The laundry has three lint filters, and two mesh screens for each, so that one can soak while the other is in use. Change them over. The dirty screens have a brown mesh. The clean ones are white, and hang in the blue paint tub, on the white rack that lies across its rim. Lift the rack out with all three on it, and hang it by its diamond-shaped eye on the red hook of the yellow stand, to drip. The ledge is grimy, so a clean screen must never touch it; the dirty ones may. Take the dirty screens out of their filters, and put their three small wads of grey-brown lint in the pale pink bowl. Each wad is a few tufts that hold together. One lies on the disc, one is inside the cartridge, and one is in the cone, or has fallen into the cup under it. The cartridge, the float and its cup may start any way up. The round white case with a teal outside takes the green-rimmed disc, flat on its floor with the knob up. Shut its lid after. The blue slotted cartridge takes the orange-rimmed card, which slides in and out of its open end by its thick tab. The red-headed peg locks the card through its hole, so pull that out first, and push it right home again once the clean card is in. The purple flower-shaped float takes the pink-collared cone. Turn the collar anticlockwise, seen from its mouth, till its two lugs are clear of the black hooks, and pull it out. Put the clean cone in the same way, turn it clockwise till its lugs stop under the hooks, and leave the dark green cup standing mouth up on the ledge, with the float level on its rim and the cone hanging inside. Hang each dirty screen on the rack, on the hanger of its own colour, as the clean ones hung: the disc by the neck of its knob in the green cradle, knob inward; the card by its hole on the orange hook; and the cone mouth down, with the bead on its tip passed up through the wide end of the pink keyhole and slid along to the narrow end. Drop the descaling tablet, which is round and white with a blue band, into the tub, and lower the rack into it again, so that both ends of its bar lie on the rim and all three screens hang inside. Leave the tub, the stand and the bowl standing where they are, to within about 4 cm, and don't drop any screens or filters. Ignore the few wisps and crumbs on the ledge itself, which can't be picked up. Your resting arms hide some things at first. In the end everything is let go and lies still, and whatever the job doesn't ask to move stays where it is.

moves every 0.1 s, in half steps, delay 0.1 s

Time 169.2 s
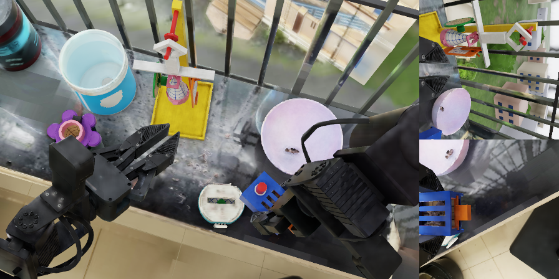C573 R522696279476596512431492428056e609637263 L484676304564540566575489435018e414649181

R432480529492486501490 L511498489502522494500
R452484523496490502490 L504500494500514498500
R454486523494492500490e453476547 L504502494500516498500
R450486522490490499490e444470550 L509498491502520496500
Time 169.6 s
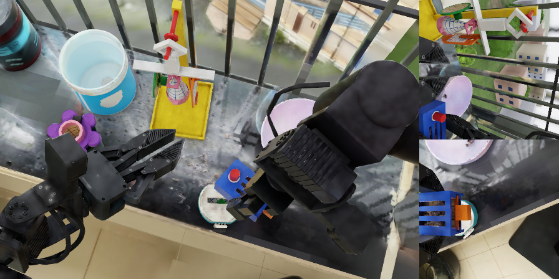C573 R511692284475597505436488424056e598636273 L486676301573538557565486425018e413648183

R450484528492490499490 L504502494500516498500
R458488523494494500490 L504500494500514498500
R469492514494496500490 L504498496502510498500
R484496505 L507502490502520496500
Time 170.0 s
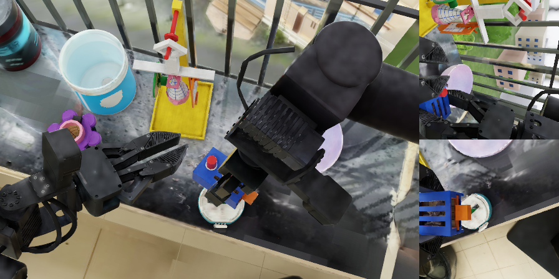C573 R503690288476597499440484421056e589632280 L487675299580536548556485418018e411647187

R494500500 L513504483501532492500
R498502496 L505506488500532494500
R498500496e504488506 L505504492502528494500
Re505486508 L504502494502522494500
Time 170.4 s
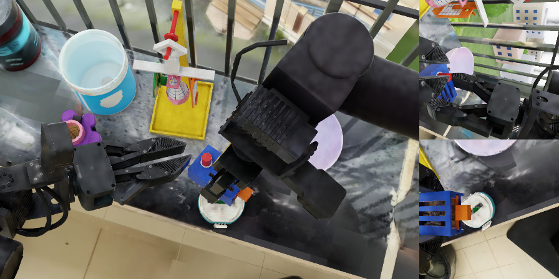C573 R501690289476597497441483421056e587631281 L489676295590531530537484408018e410647193

R504500504 L504504494500520496500
L505504492500520496500
L504504494502520494500
L504504496500516496500
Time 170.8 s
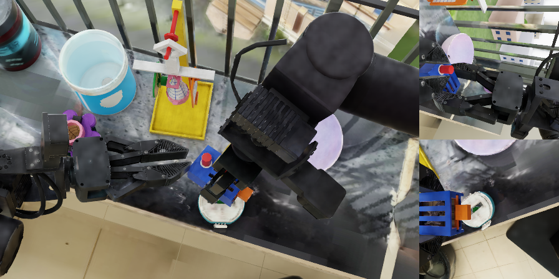C573 R502690289476597497441483421056e587630282 L489677293595528516521483404018e411648199

L504502500500508498500
hold
hold
hold
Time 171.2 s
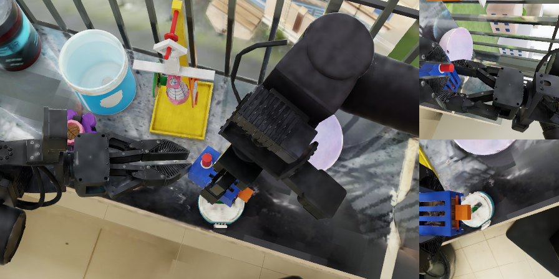C573 R502690289476597497441483421056e587629282 L489677293596526511516483403018e412648202

hold
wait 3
L500500500500500500512
L500500500500500500512
L500500500500500500510
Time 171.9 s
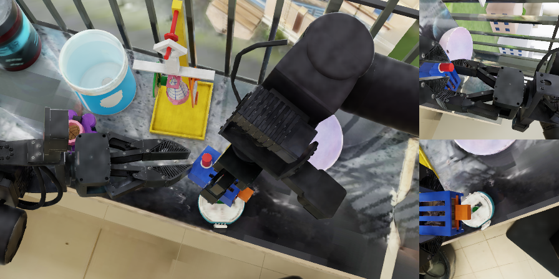C573 R502690289476597497441483421056e587629282 L490677293596526511516483403023e412648202

hold
hold
hold
hold
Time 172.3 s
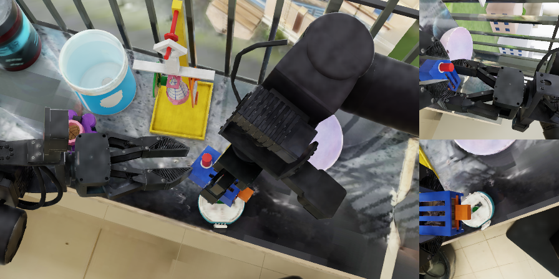C573 R502690289476597497441483421056e587629282 L490677293596526511516483403030e412648202

hold
L514504503
L526508506
L529508508
L524506508
L518502505
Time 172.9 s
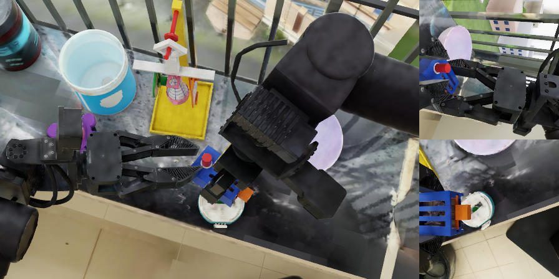C573 R502690289476597497441483421056e587629282 L494679294596526511516483403030e414650203

L514502503
L512502503
L514502503
L514502503
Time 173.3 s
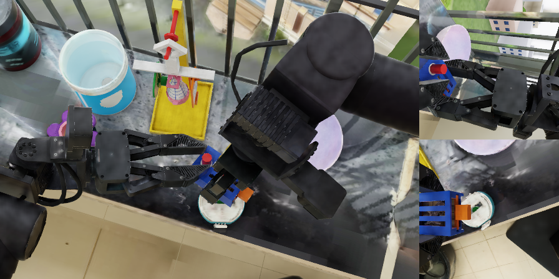C573 R502690289476597497441483421056e587629282 L497679294596526511516483403030e415651204

L512504501
L510504501
L506502500
hold
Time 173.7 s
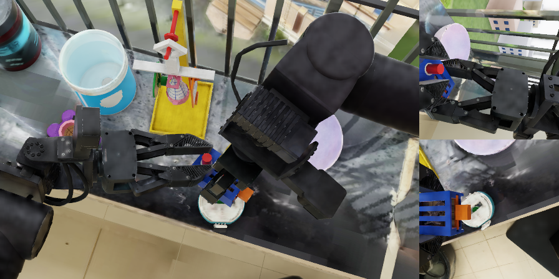C573 R502690289476597497441483421056e587629282 L499680294596526511516483403030e416651205

hold
hold
L500500502500500502471
L500500500500500500471
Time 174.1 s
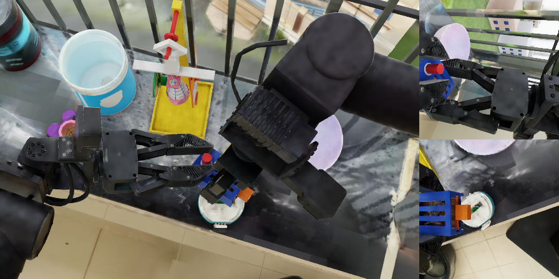C573 R502690289476597497441483421056e587629282 L499680295596526511516483403026e416651205

L500498500500500500479
L500500500500500500487
L500500500500500500487
L500500500500500500487
L500484502
L502468506
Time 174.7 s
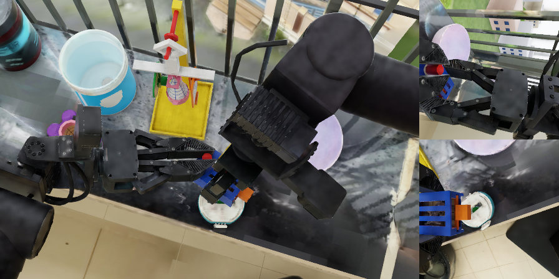C573 R502690289476597497441483421056e587629282 L499680295596527511516483403014e416651205

L499450510502502502490
L499442512
L481456515503502518490
L463478515504502534490
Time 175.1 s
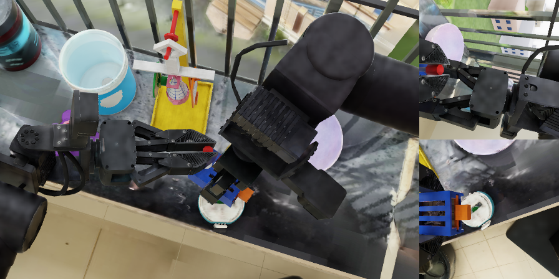C573 R502690289476597497441483421056e587629282 L499672296595530510516482403014e414649207

L457490517505504540490
L459498517505506540490
L461510515503506540490
L461518515503504540490
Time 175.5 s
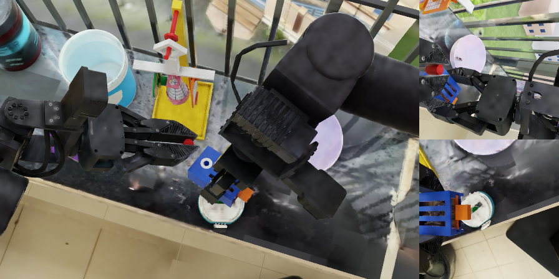C573 R502690289476597497441483421056e587629282 L490673298584554508517487402015e408641214

L463530513501504540490
L465536514501504538490e499480538
L469544514501502538490e505484536
L475552512499502538490
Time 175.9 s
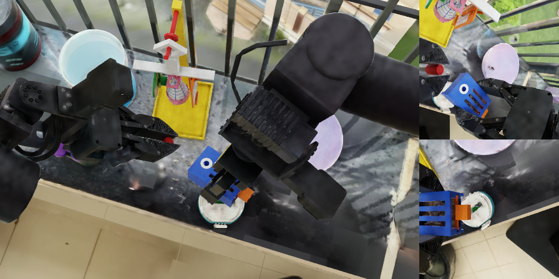C573 R502690289476597497441483421056e587629282 L482681301565576507519493402015e406636221

L477558510497504538490
L475562512497502538490
L485536507498502524490
L490538503498502522490
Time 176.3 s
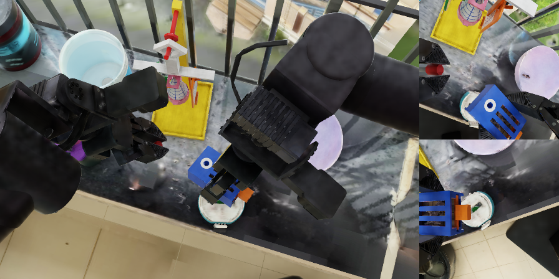C573 R502690289476597497441483421056e587629282 L477693303543590505519496402015e408634229

L479554509498498532490
L490544503496500524490
L492542503498502524490
L479556509498498532490
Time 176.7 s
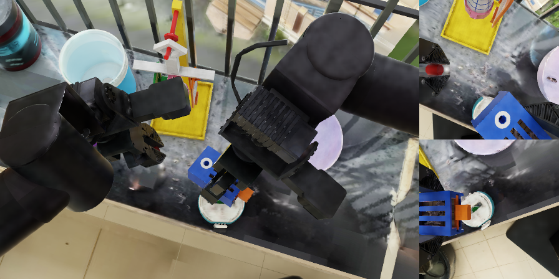C573 R502690289476597497441483421056e587629282 L473702303527596504520498402015e412633235

L492544499496500522490
L496534502497500518490
L488536505499498520490
L494540502497500520490
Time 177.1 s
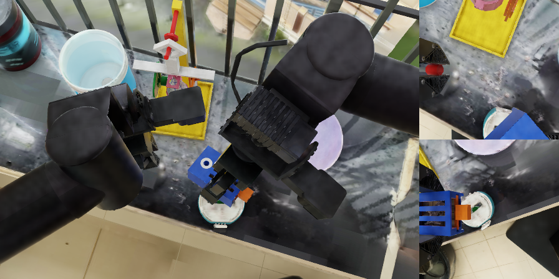C573 R502690289476597497441483421056e587629282 L471711303510599502522500402015e417633240

L496530504497500516490
L498522504499500510490
L498518504e514516497
L498518502e509516493
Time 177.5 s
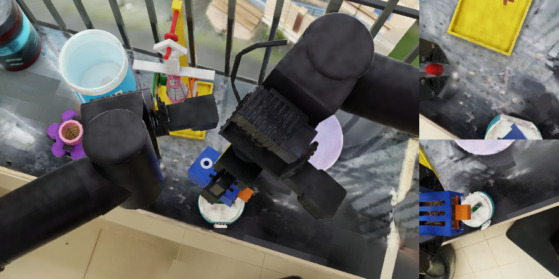C573 R502690289476597497441483421056e587629282 L470717304501600501521501402015e422634244

L502520494
L502514498
L500514500
L500514500
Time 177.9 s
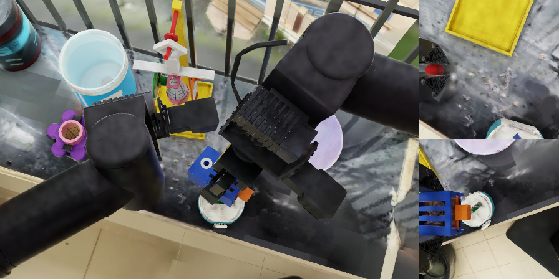C573 R502690289476597497441483421056e587629282 L470720304501600501521501402015e423636243

L500512498
L500506498
hold
hold
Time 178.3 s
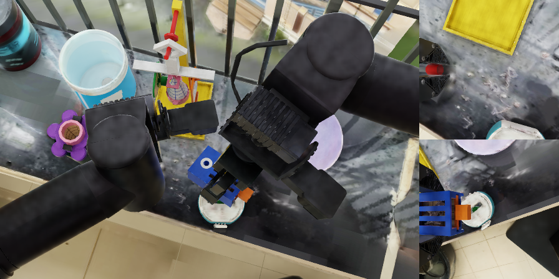C573 R502690289476597497441483421056e587629282 L469722304501600501521500402015e424637242

hold
L500502502500500502522
L500502500500500502522
L500500500500500500519
L498498502500500500508
hold
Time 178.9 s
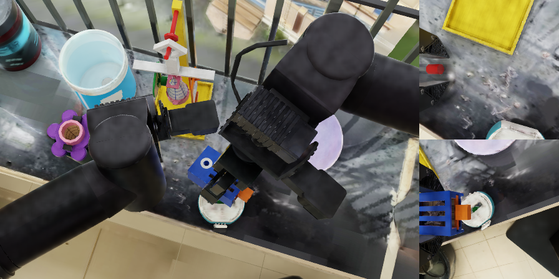C573 R502690289476597497441483421056e587629282 L469722304500600500522500402034e424637243

hold
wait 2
R502492494494508506490 L502470498500498498500
R505484488485518513490 L500440496498496496500
R507488486485518513490 L500438502
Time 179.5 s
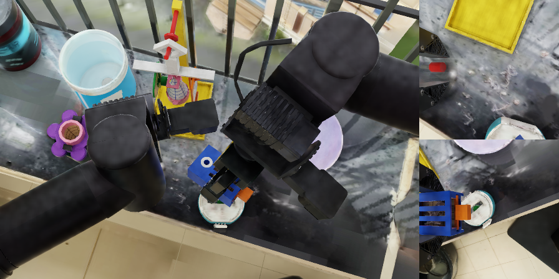C573 R502688288473596496439479424056e589630281 L470719302501600499522499403035e423636242

R509488485483520515490 L499442490501492486500
R510482479479524519490 L504442470498484474500
R513482483478528521490 L501446460494480468500
R511484483478528521490 L503454458492480467500
